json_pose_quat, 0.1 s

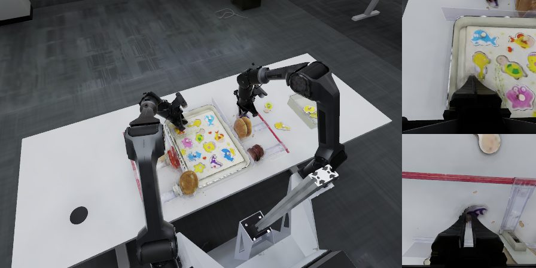R 390 -233 17, 1 0 -100, -100 -3 -1, 11. L 458 39 21, 0 -55 -83, -100 -3 2, 0. Camera -97 217 748, 52 -24 -82, -43 -90 0
{"right": {"position": [0.390, -0.233, 0.017], "rotation": [0.003, -0.719, 0.695, -0.004], "gripper": 0.011}, "left": {"position": [0.458, 0.039, 0.021], "rotation": [0.208, 0.687, -0.666, 0.202], "gripper": 0.000}}

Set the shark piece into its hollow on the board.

{"right": {"position": [0.387, -0.232, 0.046], "rotation": [-0.003, -0.719, 0.695, 0.003], "gripper": 0.000}}
